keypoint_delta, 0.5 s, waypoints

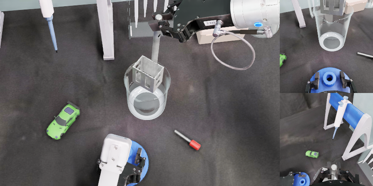R 32 513 394, -83 50 23, 32 9 94, 12. L -30 756 239, 19 52 83, 97 0 -23, 47. Camera 784, 0 89 45, 100 0 0

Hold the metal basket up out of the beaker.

R500483500504500511496498489 L500500500505500499496500501
